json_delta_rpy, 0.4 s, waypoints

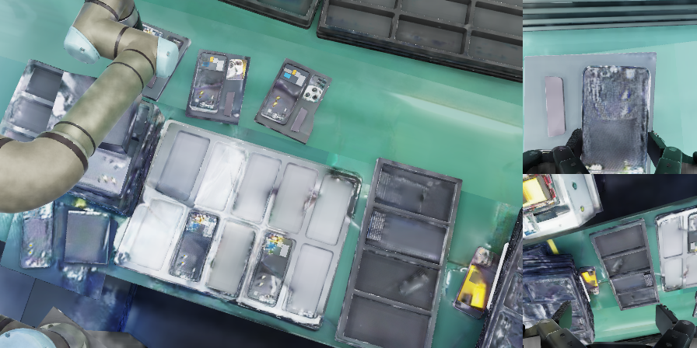R 374 -327 422, 47 0 -88, -2 100 -1, 88. L 681 575 33, -1 0 -100, -18 98 1, 69. Camera 295 -78 1383, 22 15 -96, 58 -82 0

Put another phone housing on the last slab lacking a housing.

{"left": {"position": {"x": -0.2, "y": -1.1, "z": 4.5}, "rotation": {"roll": 0.0, "pitch": 0.0, "yaw": -0.6}, "grip": 0.88}}
